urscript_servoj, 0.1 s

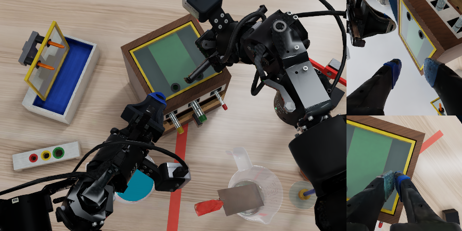R joints 64 14 -62 46 54 26 -49, 451 -15 182, 35 45 -82, 80 -60 1, 0. L joints -27 -41 69 112 46 -20 44, 331 41 203, 86 -29 -41, -30 35 -89, 28. Camera 132 -12 818, 28 4 -96, 13 -99 0
servoj([1.1135, 0.2421, -1.0749, 0.7966, 0.9383, 0.4509, -0.8630]) # right
rq_move(255) # right
servoj([-0.4633, -0.7196, 1.2045, 1.9508, 0.7947, -0.3568, 0.7667]) # left
rq_move(179) # left

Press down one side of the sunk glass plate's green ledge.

servoj([1.1080, 0.2279, -1.0846, 0.7645, 0.9289, 0.4664, -0.8423]) # right
rq_move(178) # left
